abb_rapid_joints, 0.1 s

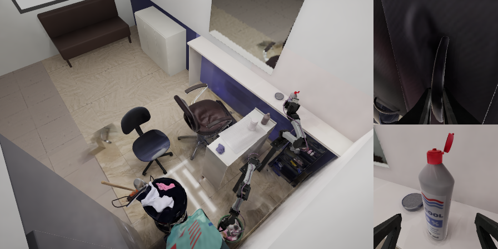R joints -31 33 41 -19 33 6, 161 -434 613, 43 -89 -15, -90 -43 -1, 89. L joints 117 185 118 41 25 -76, -230 828 87, -1 92 -40, 5 40 92, 13. Camera -263 1209 2139, 45 -35 -82, -61 -79 0
T_ROB_R: MoveAbsJ [-31.2,33.0,41.2,-18.9,32.7,6.0], vmax, fine, tool0;
T_ROB_R: g_MoveTo 88.5;
T_ROB_L: MoveAbsJ [117.2,185.2,118.1,41.2,24.5,-75.6], vmax, fine, tool0;
T_ROB_L: g_MoveTo 13.0;

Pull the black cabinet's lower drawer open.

T_ROB_R: g_MoveTo 89.4;
T_ROB_L: MoveAbsJ [121.6,178.0,97.1,52.8,29.6,-75.2], vmax, fine, tool0;
T_ROB_L: g_MoveTo 0.0;
